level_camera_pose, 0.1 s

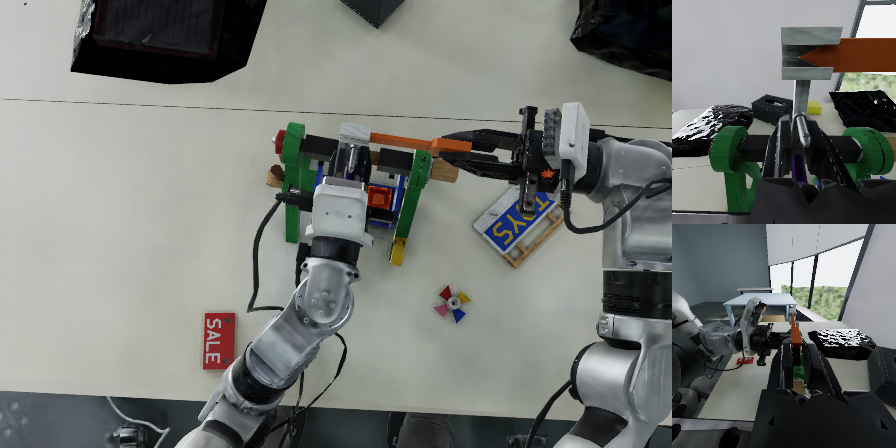R 108 559 209, -99 0 16, 16 -3 99, 9. L 22 611 240, 18 -4 98, 98 -1 -19, 10. Camera 834, 0 97 24, 100 0 0
R527640302401500516516497599009 L505653310518496598598499481010

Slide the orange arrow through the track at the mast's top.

R525640302401500516516497599000 L506653310519496598598499481000
